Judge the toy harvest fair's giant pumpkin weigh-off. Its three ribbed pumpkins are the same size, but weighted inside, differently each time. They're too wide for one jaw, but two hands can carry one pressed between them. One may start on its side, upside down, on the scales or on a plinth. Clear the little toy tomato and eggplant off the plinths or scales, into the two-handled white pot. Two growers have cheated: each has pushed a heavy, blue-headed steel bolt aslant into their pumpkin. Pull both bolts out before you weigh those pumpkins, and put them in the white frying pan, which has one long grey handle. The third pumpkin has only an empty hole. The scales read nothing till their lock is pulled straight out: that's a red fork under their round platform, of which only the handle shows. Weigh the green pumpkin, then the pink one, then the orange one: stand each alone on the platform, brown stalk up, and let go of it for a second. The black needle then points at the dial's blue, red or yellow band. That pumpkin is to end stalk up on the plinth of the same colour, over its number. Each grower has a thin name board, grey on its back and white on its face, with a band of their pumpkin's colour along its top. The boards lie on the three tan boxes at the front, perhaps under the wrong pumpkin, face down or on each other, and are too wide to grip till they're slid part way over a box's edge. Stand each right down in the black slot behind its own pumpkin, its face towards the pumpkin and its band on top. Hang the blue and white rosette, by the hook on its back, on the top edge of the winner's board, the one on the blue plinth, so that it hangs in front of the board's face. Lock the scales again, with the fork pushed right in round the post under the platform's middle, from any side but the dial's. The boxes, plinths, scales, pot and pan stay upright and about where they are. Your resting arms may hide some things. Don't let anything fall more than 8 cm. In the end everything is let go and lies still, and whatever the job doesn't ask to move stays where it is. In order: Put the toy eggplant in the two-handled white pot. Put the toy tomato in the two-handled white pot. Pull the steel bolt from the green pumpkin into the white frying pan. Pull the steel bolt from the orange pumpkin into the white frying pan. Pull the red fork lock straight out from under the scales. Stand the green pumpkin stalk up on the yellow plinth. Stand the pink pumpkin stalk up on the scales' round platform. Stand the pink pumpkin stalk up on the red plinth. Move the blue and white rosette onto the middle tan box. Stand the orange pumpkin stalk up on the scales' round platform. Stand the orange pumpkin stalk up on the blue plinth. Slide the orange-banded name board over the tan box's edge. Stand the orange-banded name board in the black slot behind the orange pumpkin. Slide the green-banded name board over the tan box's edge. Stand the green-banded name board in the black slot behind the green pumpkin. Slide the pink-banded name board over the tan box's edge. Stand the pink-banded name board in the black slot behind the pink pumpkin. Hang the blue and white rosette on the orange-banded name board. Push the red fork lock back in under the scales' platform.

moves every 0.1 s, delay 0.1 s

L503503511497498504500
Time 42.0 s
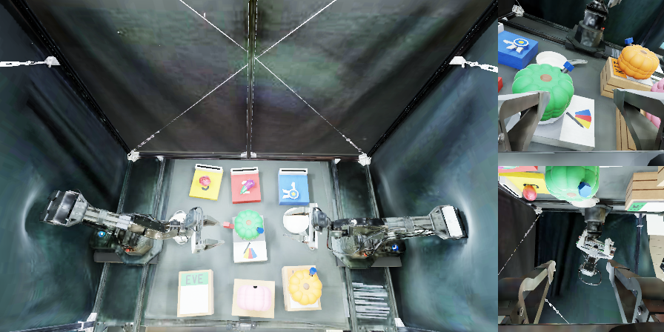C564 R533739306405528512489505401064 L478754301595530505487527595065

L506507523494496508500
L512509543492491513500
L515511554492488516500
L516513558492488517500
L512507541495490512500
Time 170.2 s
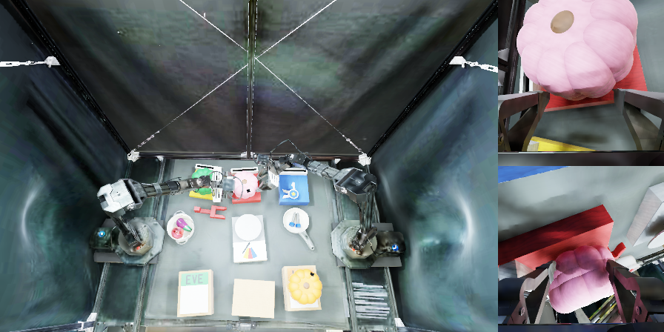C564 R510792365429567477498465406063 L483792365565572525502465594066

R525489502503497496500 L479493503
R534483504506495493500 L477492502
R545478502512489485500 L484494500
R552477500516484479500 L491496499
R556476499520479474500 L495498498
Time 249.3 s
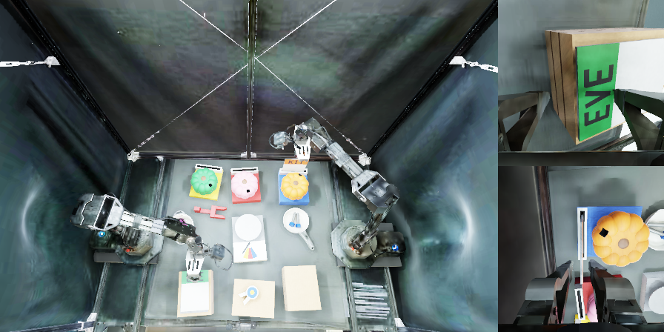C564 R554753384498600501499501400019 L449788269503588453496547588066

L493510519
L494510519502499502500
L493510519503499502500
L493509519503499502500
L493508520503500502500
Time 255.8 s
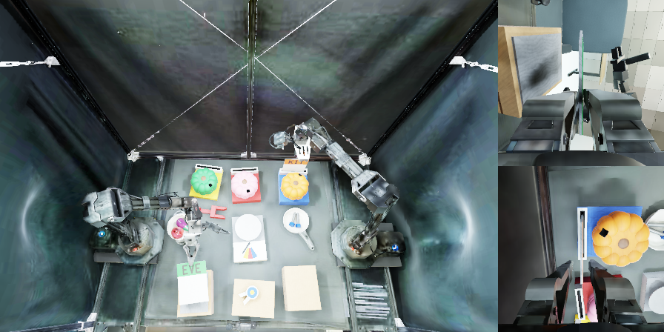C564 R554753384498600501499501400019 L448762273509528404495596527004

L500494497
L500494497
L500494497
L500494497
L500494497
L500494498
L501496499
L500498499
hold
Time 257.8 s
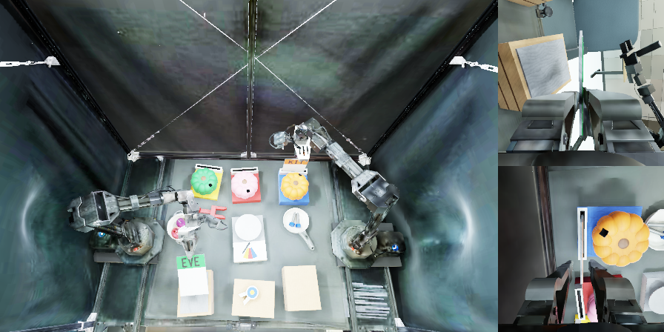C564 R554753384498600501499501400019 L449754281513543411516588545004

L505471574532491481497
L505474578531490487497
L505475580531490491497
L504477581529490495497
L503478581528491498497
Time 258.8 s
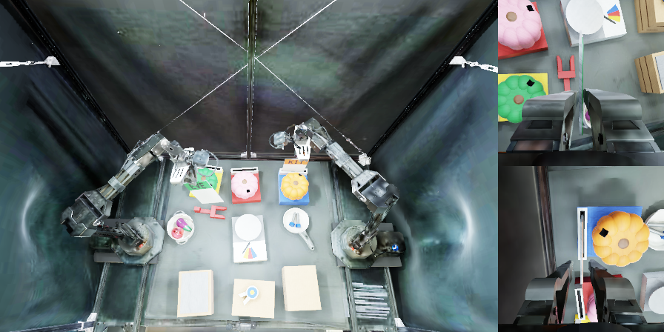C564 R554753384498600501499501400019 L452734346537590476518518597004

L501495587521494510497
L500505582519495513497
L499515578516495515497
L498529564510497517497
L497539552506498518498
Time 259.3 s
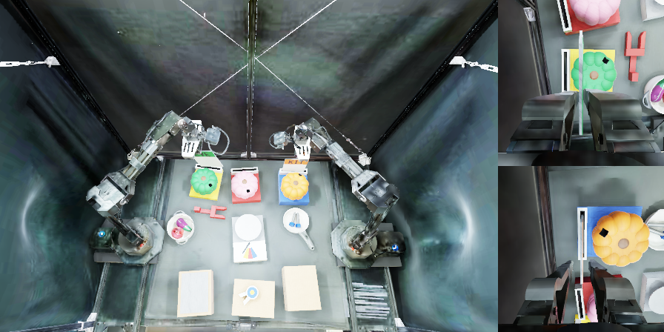C564 R554753384498600501499501400019 L453736379520598502513495599004

L496543534501499516497
L497544520498500514497
L499537510498500509497
L500532506499500506497
L499526504500500504497
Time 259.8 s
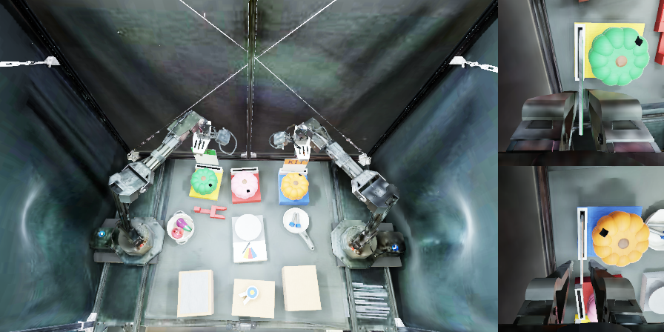C564 R554753384498600501499501400019 L453754390500600500514500599004

L498522503
L498512503
L499506502
L499502502
L498501502
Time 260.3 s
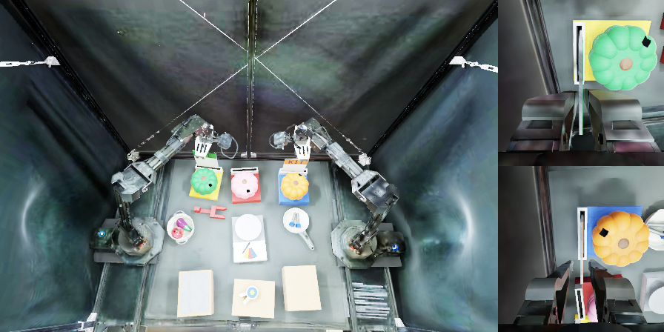C564 R554753384498600501499501400019 L453761390497600499515501599004

L498501502
L498500503
L498500503
L498500503
L498500503
L498500503
L498500503
L499499502
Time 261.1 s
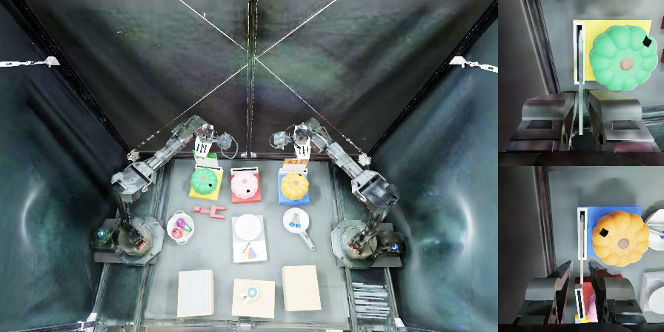C564 R554753384498600501499501400019 L453761390497600500515501599004

hold
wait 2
L501500500
hold
L502501499
L502502500
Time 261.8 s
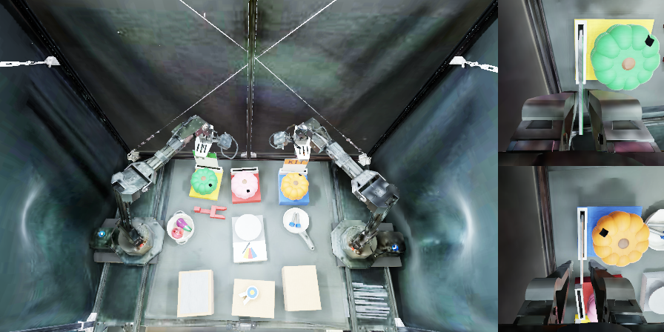C564 R554753384498600501499501400019 L453761391497600501515500599004

L502502499
hold
L500503500
L500506499
L500508499
L500508500
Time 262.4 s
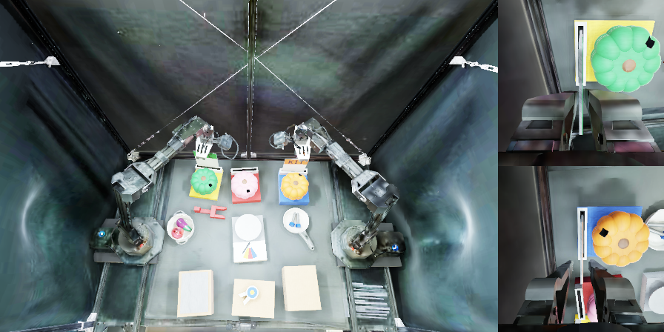C564 R554753384498600501499501400019 L453762391497600501515500599004

L501507500
L501508500
L500509500
L500510499
L500510499
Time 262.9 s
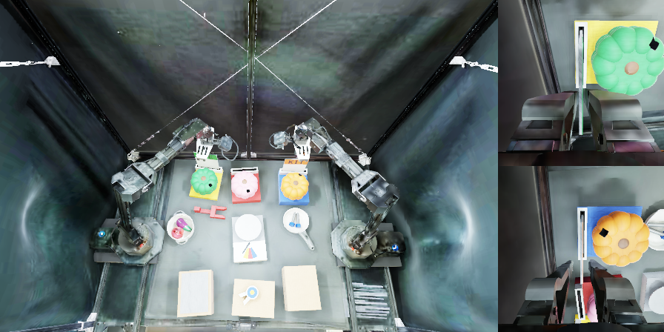C564 R554753384498600501499501400019 L453765391497600501515500599004

L500510500
L501509500
L500509500
L500510500
L500510500
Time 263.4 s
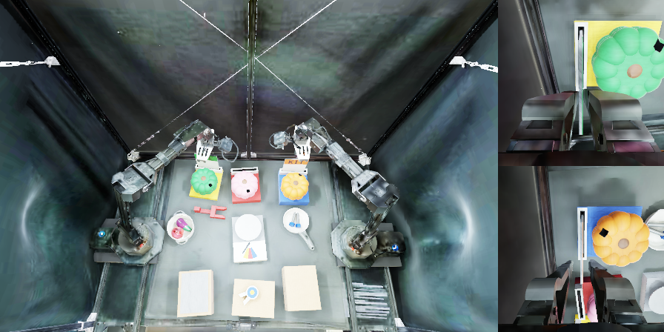C564 R554753384498600501499501400019 L453769391497600501515499599004

L500509500
L500509500
L501509499
L501510499
L500500500
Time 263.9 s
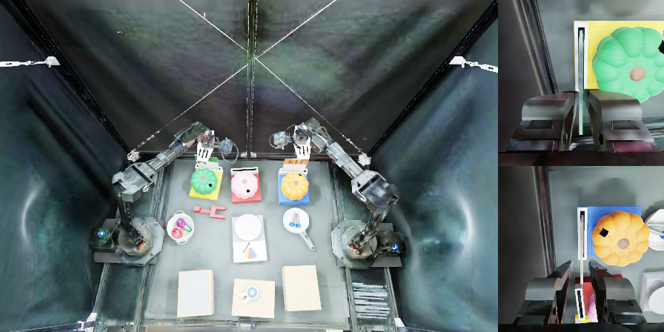C564 R554753384498600501499501400019 L453771391497600501515499599004

L500500500500500500497
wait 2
L501501500500500500517
L501500500500500500517
L500500500500500500512
hold
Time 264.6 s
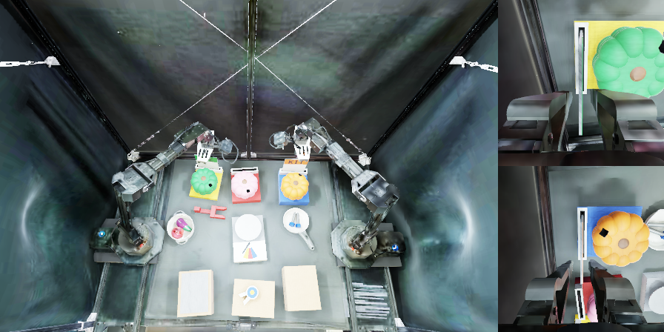C564 R554753384498600501499501400019 L453771391497600501515499599018

L500488500
L500477500
L501467492499499500500
L502462484498498499500
L502469464496497498512
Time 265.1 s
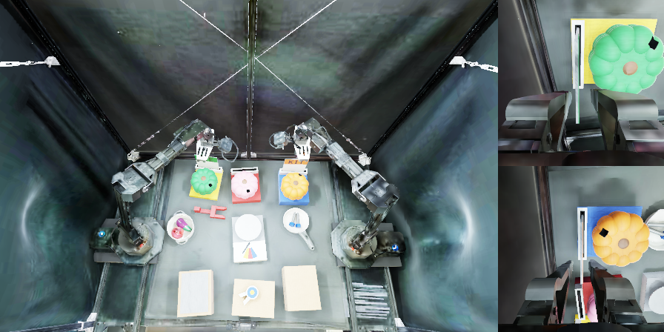C564 R554753384498600501499501400019 L452766389496600499514502599019

L501477450494497498512
L499493434493497499516
L497505425492497499510
L497511422492497499514
L497514422492497499510
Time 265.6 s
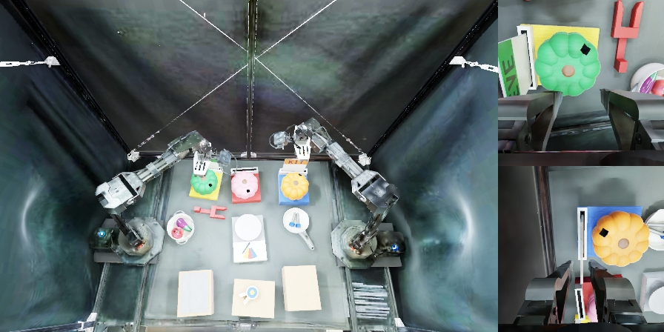C564 R554753384498600501499501400019 L452761364497599489509511599041

L497516423493497499514
L497517422493497500510
L496518422492497500511
L496519422492497500507
L496520423492497500505
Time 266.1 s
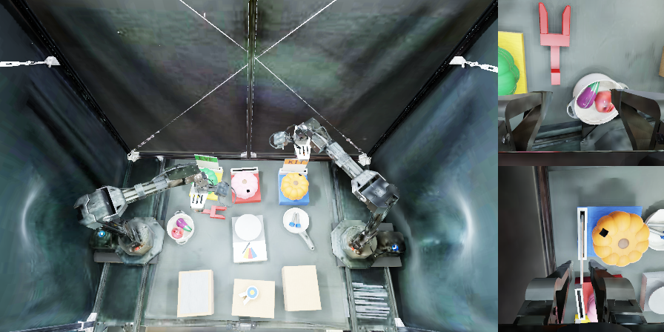C564 R554753384498600501499501400019 L451768330498598478504522598061

L497520423492497500500
L496521423492497500500
L496521423492497500500
L496521426492497500500
L496520429492497500500
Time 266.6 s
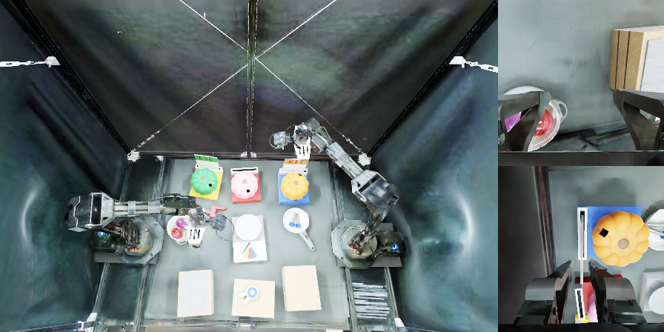C564 R554753384498600501499501400019 L450776296501595468500532595064

L497519436492497501500
L497518442493497501500
L498518453493497501500
L498516461493497501500
L499511478495498502500
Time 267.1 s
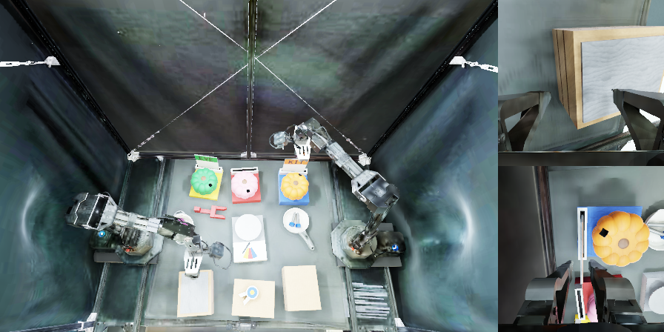C564 R554753384498600501499501400019 L449783270503591458497543590064

L498508491498498502500
L498505498
L498505500
L499504500
L499503500
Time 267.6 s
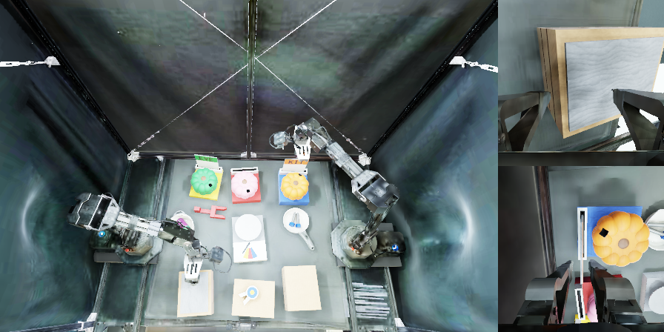C564 R554753384498600501499501400019 L449785266504589455495545589064

L499503500
L499503500
L499503500
L499503500
L499503500
L499503499
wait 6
L500503501
L500509502499500500500
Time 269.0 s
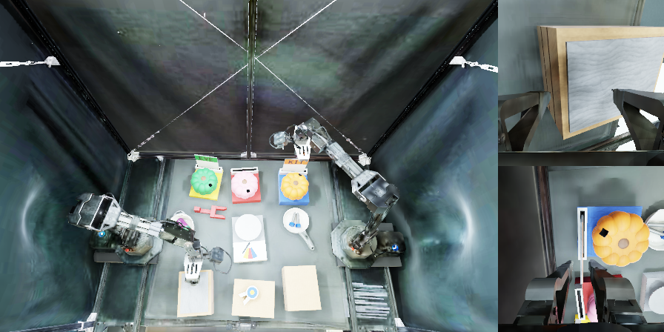C564 R554753384498600501499501400019 L448786266503589455494545589064

L499513503
L500515504498500500500
L501515505
L501515505498499500500
L501513505
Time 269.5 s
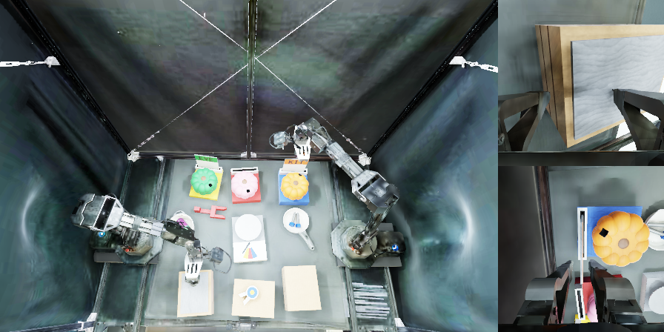C564 R554753384498600501499501400019 L448789265503587451495549587065

L500509506
L499507506502499502500
L499505506503499501500
L499504506503499502500
L499503507
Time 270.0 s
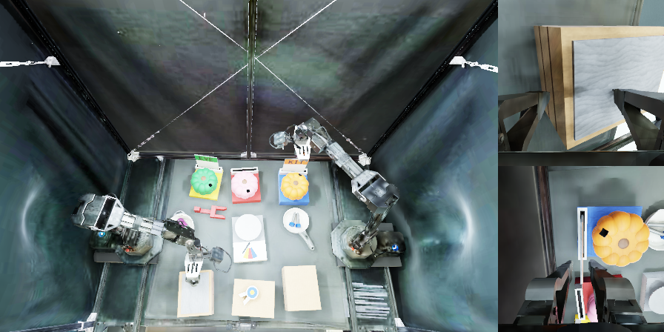C564 R554753384498600501499501400019 L448789265504587450494550586066

L499503512
L499504517
L499504524
L499504527
L499506523
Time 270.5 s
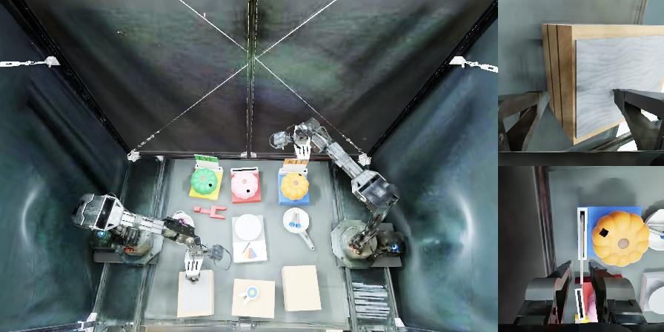C564 R554753384498600501499501400019 L448789268503587451494549587066

L498506522
L499504521
L499505521
L498505520
L498505519
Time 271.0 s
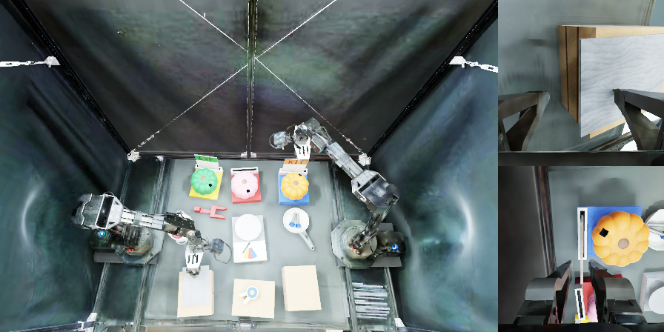C564 R554753384498600501499501400019 L448789273503587450494550587066

L499505519
L498506519
L498506517
L498505515
L498505513
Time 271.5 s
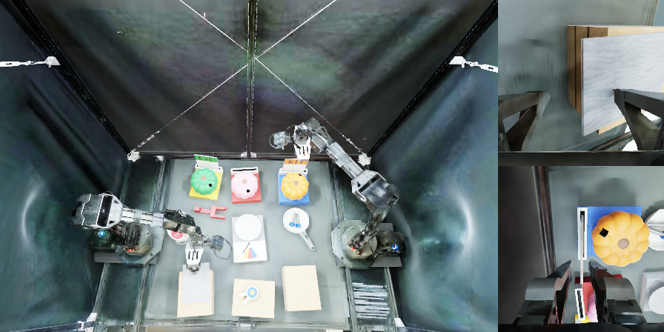C564 R554753384498600501499501400019 L448789276503587450494550586066

L499506512
L499506511
L500500500500500500500
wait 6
L499502501
L499502501
hold
L500502502
L500502502
R489498489494503503500 L499492508
R478495479488507506500 L498483515
R464498465483510508508 L497465526
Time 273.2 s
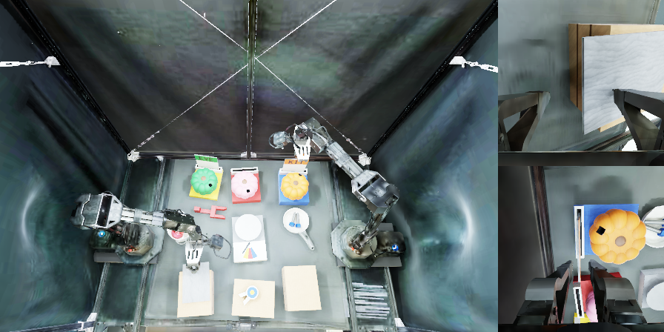C564 R553753382496600498496497400019 L447788278502587450494550587066

R452503454480511509508 L497452533
R443509446480510509509 L493442535
R440512444480509509505 L488437534
R440517443481508509508 L484436530
R441520442481508508505 L482438528
